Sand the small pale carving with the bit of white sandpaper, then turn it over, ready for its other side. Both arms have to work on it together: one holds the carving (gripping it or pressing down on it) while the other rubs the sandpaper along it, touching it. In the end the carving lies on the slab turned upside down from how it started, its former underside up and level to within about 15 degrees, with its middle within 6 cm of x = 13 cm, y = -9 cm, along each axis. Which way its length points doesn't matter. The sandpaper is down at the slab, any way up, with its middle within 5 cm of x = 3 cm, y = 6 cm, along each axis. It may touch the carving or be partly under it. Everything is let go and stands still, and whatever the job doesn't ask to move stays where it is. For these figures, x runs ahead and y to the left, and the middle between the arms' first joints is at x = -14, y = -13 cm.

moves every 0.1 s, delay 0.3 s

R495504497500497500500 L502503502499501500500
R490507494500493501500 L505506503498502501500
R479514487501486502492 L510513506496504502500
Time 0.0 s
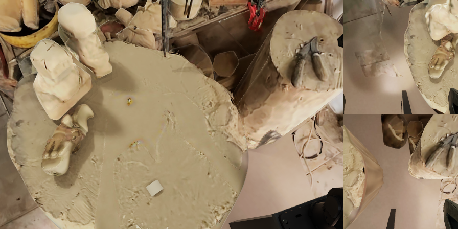C564 R600581331487589543595499531098 L431580280488589543596498529098

R470516482503480504492 L514519509494506503500
R473509484504482504495 L510516507495505502500
R471508485504480505493 L509516508496504503500
R468510486505479505494 L509517509495504503500
R471512486503481504500 L510516508495504503500
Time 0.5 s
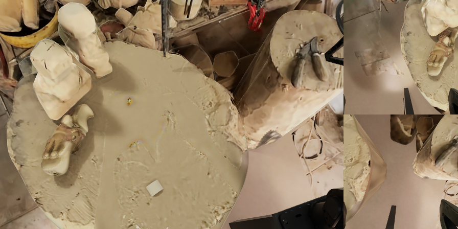C564 R595588327481590539591501542091 L435584282490591540597501523098

R469512484503480505494 L510517509495504503500
R468512485504478506494 L510519509495504504500
R471510486504481505500 L509517507495504503500
R470511484504480505493 L510518508495504503500
R467511483504478506493 L510518509495504504500
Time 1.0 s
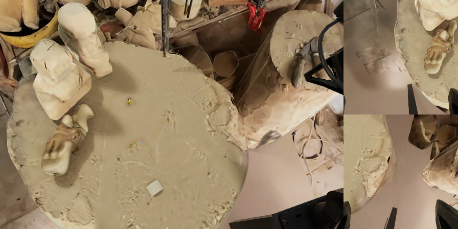C564 R585595321469589535579503561081 L439590285490593536599505515098

R471510484503481506500 L509517507495504503500
R470512483503480506494 L510518508495504503500
R468512483504479507494 L510519508494504504500
R472510484503481507500 L510517507495504504500
R470510483503480507493 L511518507494504504500
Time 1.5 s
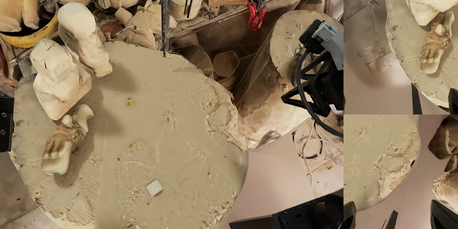C564 R575602315459587526562506579072 L445596289490594531599509506098

R467511482504479508493 L511519507494504504500
R470511483503481507500 L509517506495503503500
R470512482502480507494 L510519506494504503500
R468512483503479508494 L511520506494504504500
R471511484502481507500 L510517505495504504500
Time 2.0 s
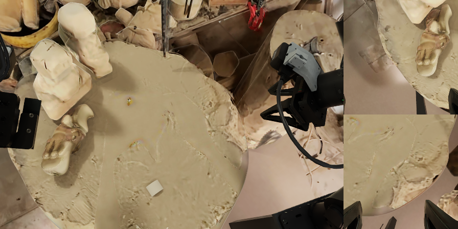C564 R565610309449585516541507591061 L450602292488596526599513498098

R470515482501479506494 L511519505494504504500
R468516481502478507494 L511519506494505505500
R471514482501481507500 L510518505495504504500
R470516480501480507500 L511520505494505504500
R468515481501479508500 L511520505494505505500
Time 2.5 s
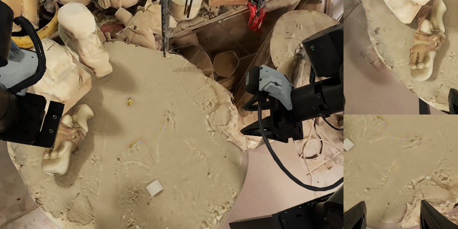C564 R555617303443582505518506598052 L455608295487597522598516490098

R471513482501481507500 L509517505494504504500
R471515480501480507500 L511519505494505505500
R469515479501478508500 L510519505494505505500
R472513480501480507500 L509516504494504505500
R472516479500480507500 L511517505494505505500
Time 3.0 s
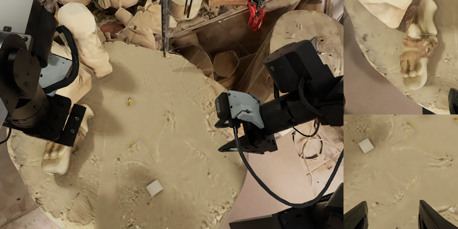C564 R544625297439579492494506600050 L461615299485597518596519481098

R471515478501479508500 L511516505494505505500
R473514479500481507500 L510513506495505505500
R476513480500482506500 L509511506496505504500
R479509483500484506500 L507508506497504504500
R480506485500485506500 L506507505497504504500
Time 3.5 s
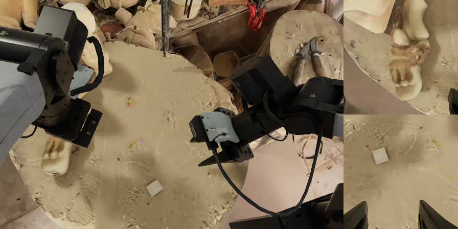C564 R534633290439576478470503595050 L466623301482598512594521472098

R481503487500487506500 L505506504497504504500
R482499490500489507500 L504505503497503504500
R485496492500491506500 L502503502498502503500
R487496492499492505500 L502502502498502503500
R488496492499492504500 L502502501498502503500
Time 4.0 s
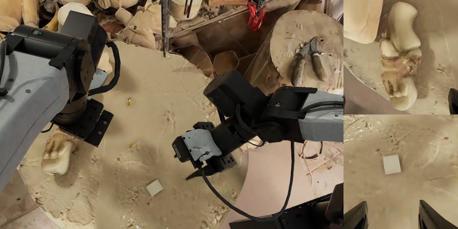C564 R528640285442575469455502589050 L470627304480597510592522468098

R488498491498492504500 L502503501497503503500
R488499491498493504500 L502504501497503503500
R489499491498493504500 L502504500497502503500
R491496492498494503500 L501502500497502503500
R493494494498495503500 L500500499498502503500
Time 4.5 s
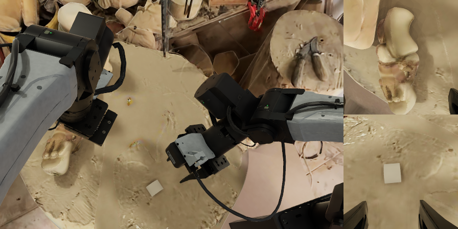C564 R524641284442574466449499586050 L471628305479597509591523466098

R494493495498497503500 L499499499498501502500
R495495495497497502500 L499500498498501502500
R496495495497497502500 L499500498498501502500
R496496495498498501500 L499500497498501502500
R499498496 L499500497
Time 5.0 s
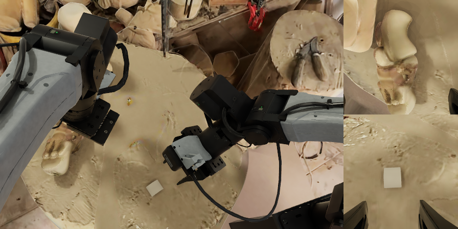C564 R523642283442573464446498584050 L472629305478597509591524465098

R501500497 L499500497
R501500499 L499500498
hold
hold
hold
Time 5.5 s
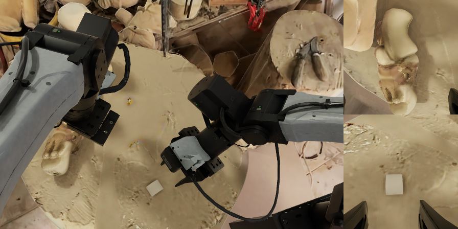C564 R522640282441571462444498583050 L472629305477597508590525464098

hold
R498503499 L500504500
R495506497499500500500 L499508500
R488513492 L497518499500502500500
R482518490499500500500 L495528499
R482519490499500500495 L493534499501502500500
R485517495500501500495 L494531503
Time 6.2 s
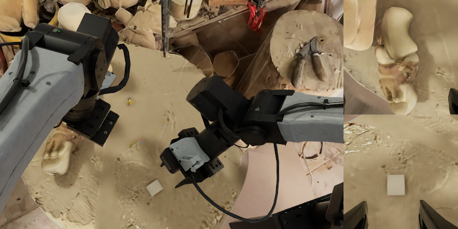C564 R521642281442571461443499582050 L472629305477597508590525463098

R487512499 L495526506503501499500
R489507502502503502500 L495518508503500499500
R491506503502503502500 L494515507503500499500
R494507504502503501500 L494515505
R497509503502502500500 L494515502
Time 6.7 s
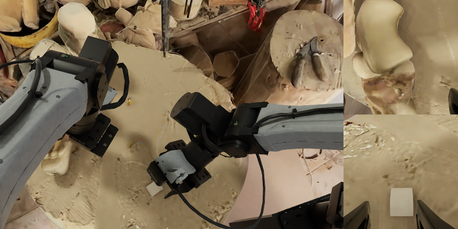C564 R517648276444571457441503581046 L471640303476597507588524459098

R498509502 L494515502
R499509502 L494514502
R499508502502502500500 L495511501
R500509502502502500500 L495511500
R501510502502502499500 L495511500
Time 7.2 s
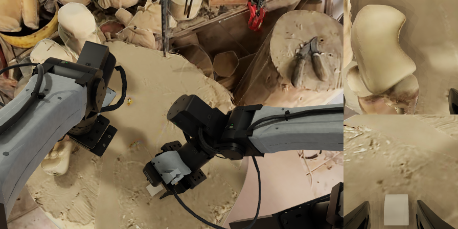C564 R515650276443570457442502581046 L470644305477597509588525459098

R502510501502502498500 L495510499
R503510501502502498500 L495508499
R503508501502502498500 L495506499
R503508502502502498500 L495506498
R504508502501502498500 L495506498
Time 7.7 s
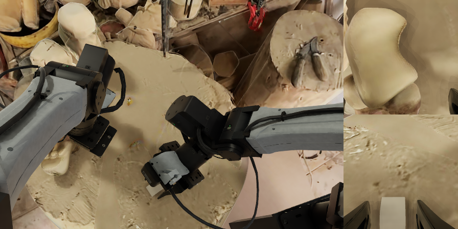C564 R514650276442570458442501581046 L470646305477597510588525459098

R504508501501502498500 L495506498
R504508501 L496504498
R503506501 L499502500
R501502501
hold
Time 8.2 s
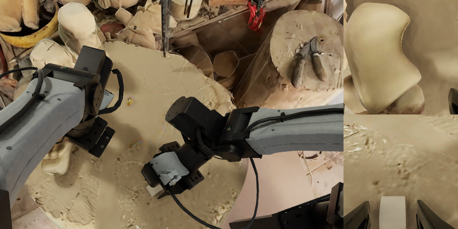C564 R514651276442570459442501582046 L469647305477597509588525460098

hold
hold
R501500499500500500460 L501501499500500500460
R501500500500500500460 L501500499500500500460
R501500499500500500475 L501500499500500500460
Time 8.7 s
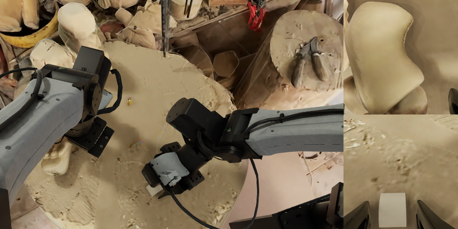C564 R514652277442571460443500582046 L468647305477597510588525460098

R501500499500500499477 L501500499499500499460
R501500499500500499478 L501500499499500499460
R501500499500500499478 L501500499499500499460
R501494499 L501495499
R501488499 L501489499
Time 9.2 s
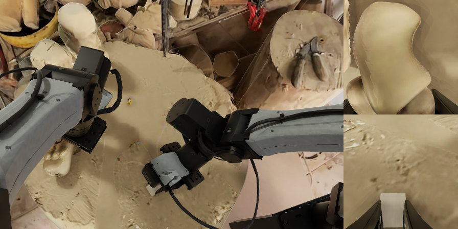C564 R514652277442571460443500582023 L468647305476597510588526460063

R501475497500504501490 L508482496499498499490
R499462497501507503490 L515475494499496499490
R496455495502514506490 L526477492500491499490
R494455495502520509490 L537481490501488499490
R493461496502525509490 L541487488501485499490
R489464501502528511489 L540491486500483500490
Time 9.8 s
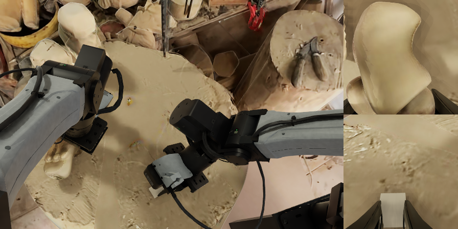C564 R516648275442572462446501584023 L470645304477597506589523461063

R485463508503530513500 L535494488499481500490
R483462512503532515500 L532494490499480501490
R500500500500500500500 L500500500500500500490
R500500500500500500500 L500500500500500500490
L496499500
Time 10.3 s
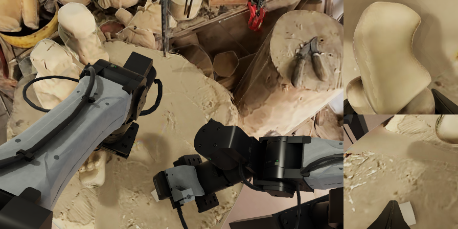C564 R517638270431570481470496595000 L486643299478597502594522473063

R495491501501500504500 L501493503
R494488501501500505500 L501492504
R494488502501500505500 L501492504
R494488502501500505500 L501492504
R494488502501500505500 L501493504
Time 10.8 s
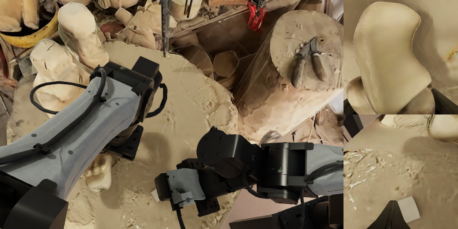C564 R518640269432572483473497596000 L487645298478597499594521475063

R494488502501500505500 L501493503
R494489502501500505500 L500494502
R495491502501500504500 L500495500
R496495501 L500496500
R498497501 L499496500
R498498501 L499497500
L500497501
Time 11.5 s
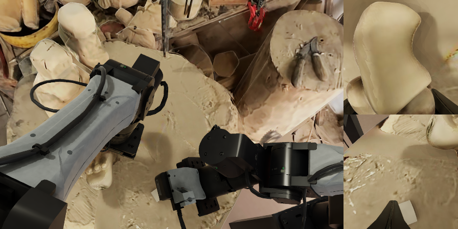C564 R517638269430570484473496596000 L487645299478598500595521475063

L500497501
L500498501
hold
hold
hold
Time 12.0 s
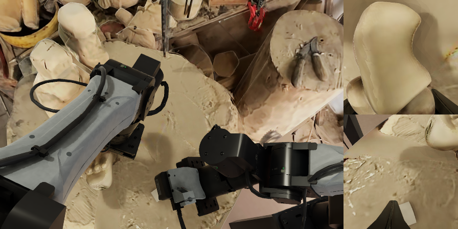C564 R517638269430569484473495596000 L488644299478598500594521475063

hold
R499499500500500500540
R499499500500500500540
R500500500500500500538
R500501500500500500513
R501501500500500499507
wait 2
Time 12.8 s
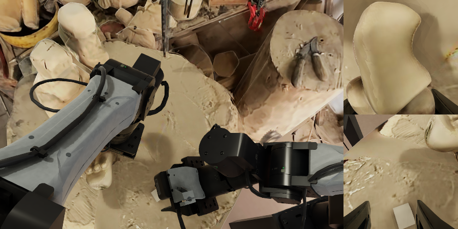C564 R517637270429569484473495596048 L487644299478597501594522475063

hold
hold
hold
hold
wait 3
R500501502500497500500
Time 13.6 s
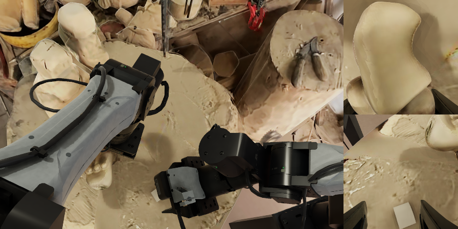C564 R517638269430569484473495596052 L487644299478597501594522475063

R500502505500494500500
R502505509500486499500
R504511512500480498500
R505520509499476497495
R507525502498473497495
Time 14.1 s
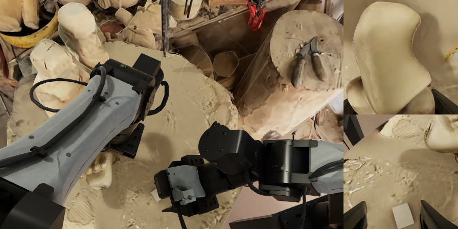C564 R516637271430569482471495596052 L487644299478597501594522475063

R506526493497478497494
R504523489497484499500
R503519487497489500500
R501516489497493500500
R500515491498495500500
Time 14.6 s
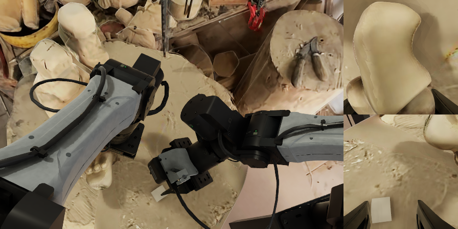C564 R516642277437571468451495587045 L487644299478597501594522475063

R500513493498496500500
R500514493498496500500
R501515492498497500500
R501515492498497499500
R502512491497497499500
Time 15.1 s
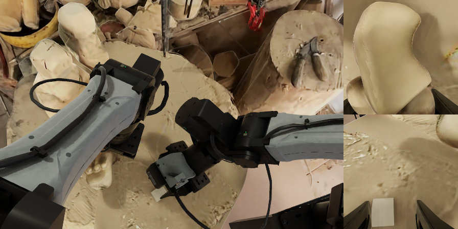C564 R515646276438570465447496585045 L487644299478597501594522475063

R504512491497497498500
R505511491497497498500
R505510491497497499500
R505509491497497499500
R505510491497497498500
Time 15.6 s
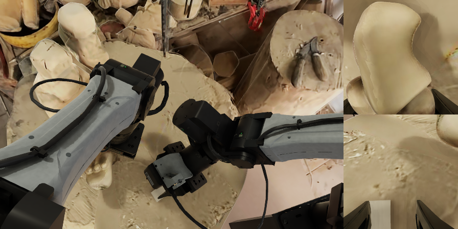C564 R514648276438570465447495584045 L487644299478597501594522475063

R506510491497498498500
R506508493498498498500
R504504496
hold
hold
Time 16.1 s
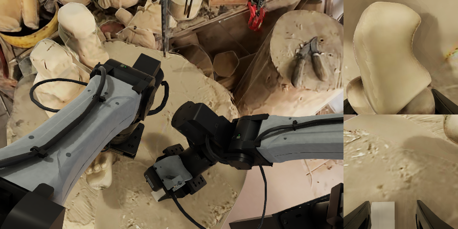C564 R515649275439570462445497584045 L487644299478597501594522475063

hold
R503502500500501498500
R506503500500501497500
R507504500500501496500
R507506500500501496500
R505507501500501497500
R504506501
R504506501
